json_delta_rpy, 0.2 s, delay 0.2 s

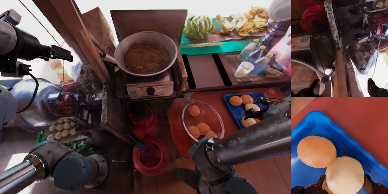R 363 -595 54, 0 0 -100, 51 86 0, 72. L 374 371 513, 49 1 -87, -1 100 1, 88. Camera 73 2 843, 45 9 -89, 11 -99 -5

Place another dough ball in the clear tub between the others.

{"right": {"position": {"x": -0.1, "y": -0.2, "z": -4.8}, "grip": 0.72}}
